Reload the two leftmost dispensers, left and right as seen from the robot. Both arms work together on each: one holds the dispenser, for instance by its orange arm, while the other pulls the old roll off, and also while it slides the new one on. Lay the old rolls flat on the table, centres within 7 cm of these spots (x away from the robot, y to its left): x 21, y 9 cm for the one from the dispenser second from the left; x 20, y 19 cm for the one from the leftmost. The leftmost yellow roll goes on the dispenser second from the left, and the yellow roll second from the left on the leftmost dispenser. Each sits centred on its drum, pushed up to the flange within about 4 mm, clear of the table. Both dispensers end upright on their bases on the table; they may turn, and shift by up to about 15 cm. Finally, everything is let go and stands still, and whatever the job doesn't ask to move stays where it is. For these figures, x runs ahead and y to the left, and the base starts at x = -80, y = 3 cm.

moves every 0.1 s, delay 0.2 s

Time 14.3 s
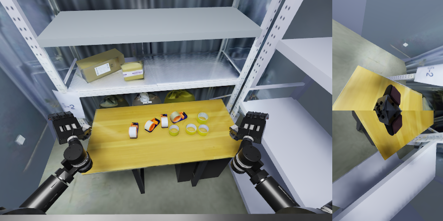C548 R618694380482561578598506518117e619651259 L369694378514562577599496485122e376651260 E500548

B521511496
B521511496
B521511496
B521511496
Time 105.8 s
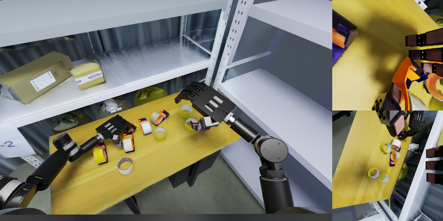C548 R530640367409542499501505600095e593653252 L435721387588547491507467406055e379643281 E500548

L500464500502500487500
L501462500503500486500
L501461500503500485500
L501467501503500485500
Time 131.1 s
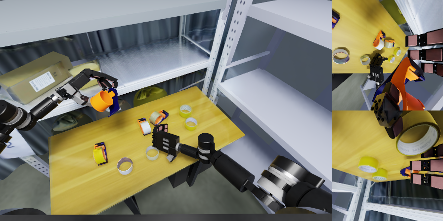C548 R508720383477596516464476590063e584639282 L428628384597485480476462411054e334628277 E500548

R500494500
R500488500
R500473500
R500460500
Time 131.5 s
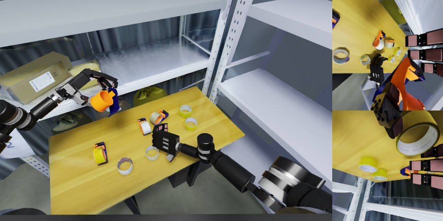C548 R508717383476596516465476591063e587641281 L428628384597485480476462411054e334628277 E500548

R500449501
R501445502
R502469502
R501493501
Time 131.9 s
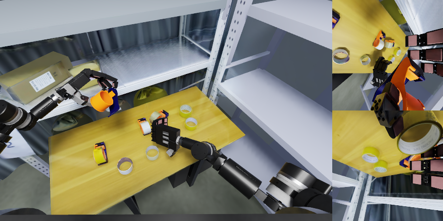C548 R508698383477596516464476590063e592644278 L428628384597485480476462411054e334628277 E500548

hold
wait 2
R495497494498501503500e499502496
R483487480494502512500e496507484
R473471466490504522500e493512468
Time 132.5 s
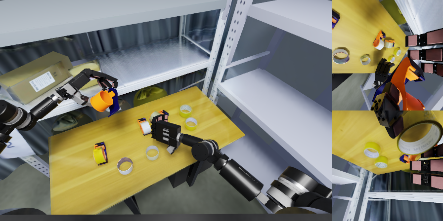C548 R508696382475596515465477591063e591646273 L428628384597485480476462411054e334628277 E500548

R476457459486508530500e491515455
R491446463486511533500e490514447
R513442472486514533500e490511443
R534445480487515531500e491507445
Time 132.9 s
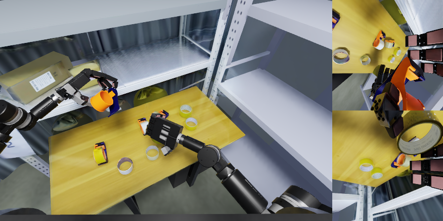C548 R499681369444583504481482596063e589650261 L428628384597485480476462411054e334628277 E500548

R546455487491515526500e493504450
R546469491493513519500e495501461
R531483494496508510500e497500477
R512495498499503503500e499500491
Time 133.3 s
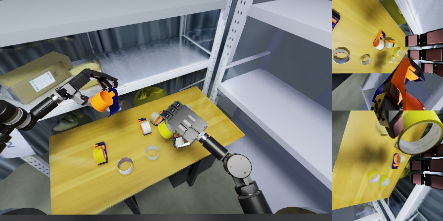C548 R516658361414550509509498600063e585653240 L428628384597485480475462411054e334628277 E500548

R502499500
hold
hold
hold
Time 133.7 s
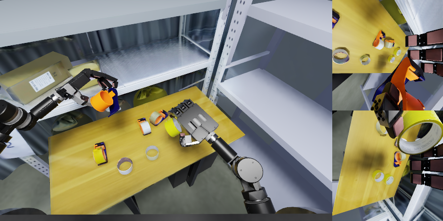C548 R519656360413548511512499599063e585653236 L428628384597485480476462411054e334628277 E500548

L503502502e503501502
L511510506501500501500e513507505
L523520511502500501500e528515508
L535529513502499501500e542521509
L546538510502499500500e552524507
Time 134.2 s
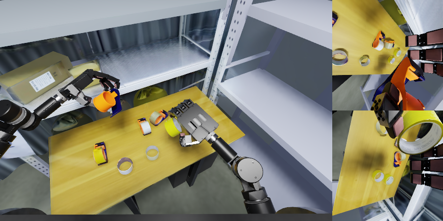C548 R519656360413548511512499599063e585653236 L432633387597488480477463410054e342632279 E500548

L555546505e561524504
L564550498499501499500e567523500
L571552489e570520495
L574550479498501499500e568516490
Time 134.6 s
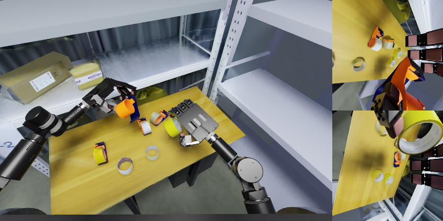C548 R519656360413548511512499599063e585653236 L451649390598489481478465409055e361640281 E500548

L572545472496502498500e562511486
L564536470496502498500e552506486
L550526473497501498500e539503488
L531514482e523502492
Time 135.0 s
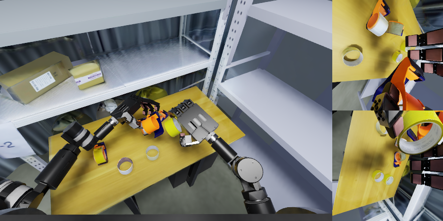C548 R519656360413548511512499599063e585653236 L484672380597489479476463410055e389646277 E500548

L512505493e508500497
L502500499
hold
hold
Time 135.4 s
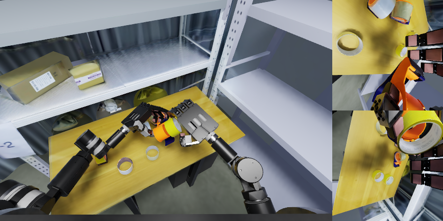C548 R519656360413548511512499599063e585653236 L492675376597487479475462411055e397646274 E500548

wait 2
R500501500
R499502501
R499502501
R499502501500500501500
R499502501e511503504
R500503501e512503504
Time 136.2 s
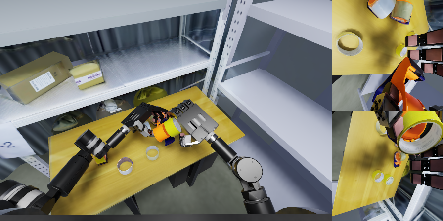C548 R518657360413547511512499599063e585653236 L492675376597487479475462411055e397646274 E500548

R500503501501499500500
R499502501
R500502502
R500502501
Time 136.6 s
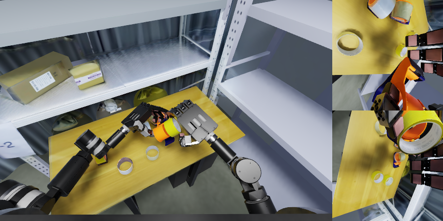C548 R518658361412546511512499599063e590654238 L492675376597487479475462411055e397646274 E500548

R499503501501500500500
R499503501
R500502501
R499502501500499501500
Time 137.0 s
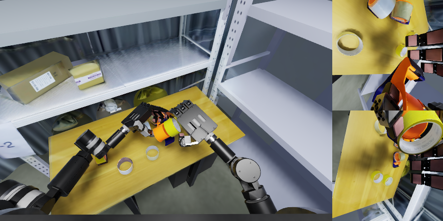C548 R518659361412546511512498599063e591655239 L492675376597487479475462411055e397646274 E500548

R499502501
R500503501
R500502501
R499502501501500501500
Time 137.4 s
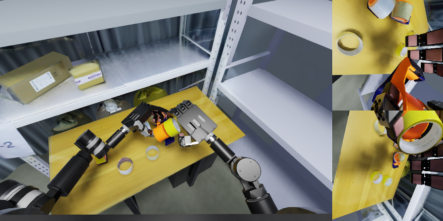C548 R518659362411545511511498599063e594655240 L492675376597487479475462411055e397646274 E500548

R499502502
R500503501e501500501
R499502501
R498502500
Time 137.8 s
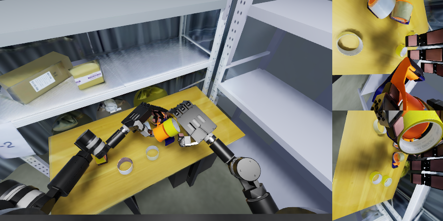C548 R517660363411545511511497599063e596655241 L492675376597487479475462411055e397646274 E500548

R498501500
R498501500
R498502500
R499501500
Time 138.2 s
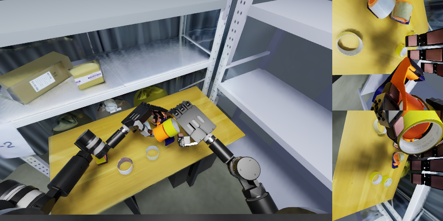C548 R517661363411545511511497599063e595655241 L492675376597487479475462411055e397646274 E500548

R499501500
R498502500
R498502499
R498501499
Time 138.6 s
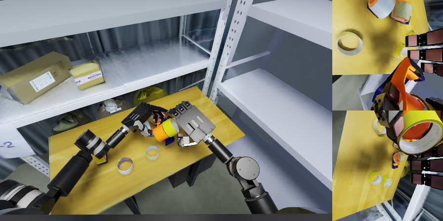C548 R516661363411544511511497599063e595655241 L492675376597487479475462411055e397646274 E500548

R498501500
R498502500
R498502499
R498502499
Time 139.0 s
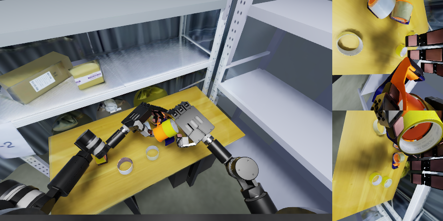C548 R515662363411545511511497599063e596655242 L492675376597487479475462411055e397646274 E500548

R498502500
R498501500
R498501499
hold
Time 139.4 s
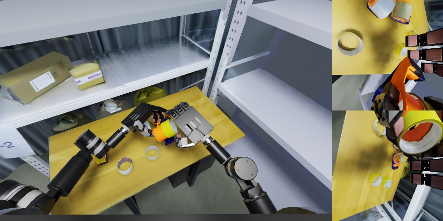C548 R514662362411544511511497599063e596655242 L492675376597487479475462411055e397646274 E500548

hold
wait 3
R495504499
R490507498
R488508498
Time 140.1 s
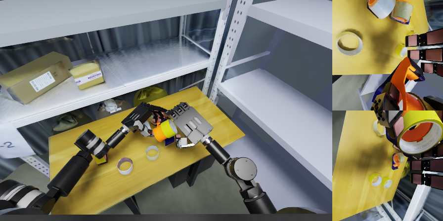C548 R513663362411544511511497599063e596655242 L492675376597487479475462411054e397646274 E500548

R488507498
R489507497
R489508497
R493505498
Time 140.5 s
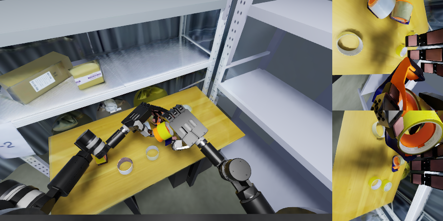C548 R509666361411544511511497599063e597655244 L492675376597487479475462411054e397646274 E500548

R495503499
R495503500
R497502500500500500518
R500500500500500500518
